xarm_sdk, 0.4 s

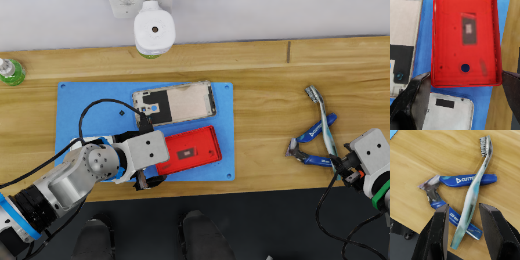R 250 -297 77, 57 35 -75, 55 -83 3, 29. L 239 25 44, 17 -61 -77, -96 -29 1, 65. Camera 144 9 864, 18 -6 -98, 1 -100 6
right.set_servo_cartesian([249.5, -297.4, 76.6, 177.9, -41.5, 34.8])
right.set_gripper_position(310)
left.set_servo_cartesian([239.1, 24.6, 44.5, 179.1, -39.3, -72.7])
left.set_gripper_position(690)

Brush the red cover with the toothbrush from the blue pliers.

right.set_servo_cartesian([238.9, -299.0, 86.5, 180.3, -40.1, 38.0])
right.set_gripper_position(319)
left.set_servo_cartesian([238.6, 23.2, 44.5, 179.1, -39.3, -73.1])
left.set_gripper_position(249)
